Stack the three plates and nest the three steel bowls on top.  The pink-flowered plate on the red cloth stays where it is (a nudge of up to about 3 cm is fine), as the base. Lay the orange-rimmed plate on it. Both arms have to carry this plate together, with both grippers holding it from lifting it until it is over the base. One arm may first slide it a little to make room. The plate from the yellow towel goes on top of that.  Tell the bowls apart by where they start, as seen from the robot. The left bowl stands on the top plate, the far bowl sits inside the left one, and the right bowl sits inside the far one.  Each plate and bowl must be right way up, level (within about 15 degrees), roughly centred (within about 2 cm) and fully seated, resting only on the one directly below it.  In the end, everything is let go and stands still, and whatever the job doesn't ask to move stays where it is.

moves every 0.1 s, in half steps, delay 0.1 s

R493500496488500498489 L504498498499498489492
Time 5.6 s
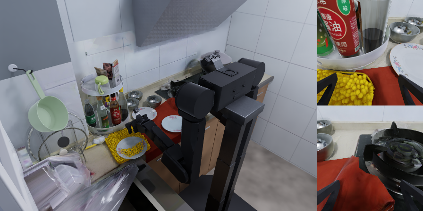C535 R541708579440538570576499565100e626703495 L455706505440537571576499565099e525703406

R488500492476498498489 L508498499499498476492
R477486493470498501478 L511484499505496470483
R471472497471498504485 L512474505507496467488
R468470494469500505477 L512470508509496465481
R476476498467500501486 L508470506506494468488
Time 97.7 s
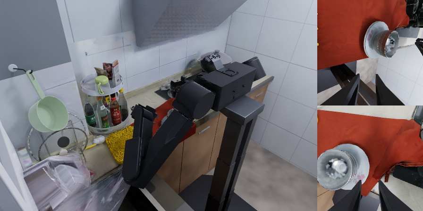C535 R540684538453588511547514587028e621650572 L492683480544571555547430553025e472666381

R497484500
R496486499
R497486497
R497486497
R496486499
R496486499
R496486499
R496486499
R496486499
R496486499
R496488499
R496490502
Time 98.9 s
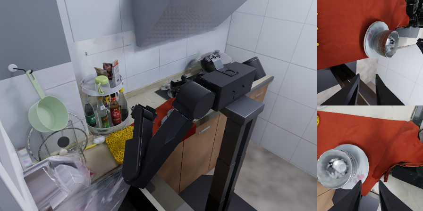C535 R540683538452587511546514588028e622649572 L492683480544571555547430553025e472666381

R497494500
R499494502
R497496500
R499496502
R499496502
R499496502
R499496502
R499496502
R499496502
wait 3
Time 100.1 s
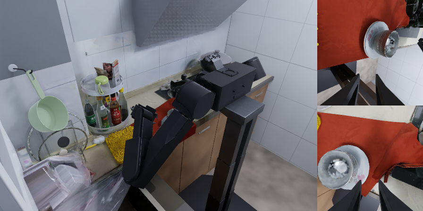C535 R540682538452587511546514588028e622649572 L492683480544571555547430553025e472666381

hold
hold
hold
hold
hold
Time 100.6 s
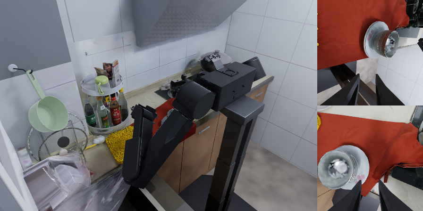C535 R540682538452587511546514588028e622649572 L492683480544571555547430553025e472666381

hold
hold
hold
hold
hold
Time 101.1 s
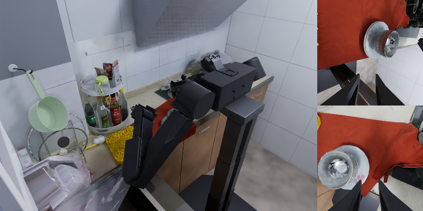C535 R540682538452587511546514588028e622649572 L492683480544571555547430553025e472666381

done
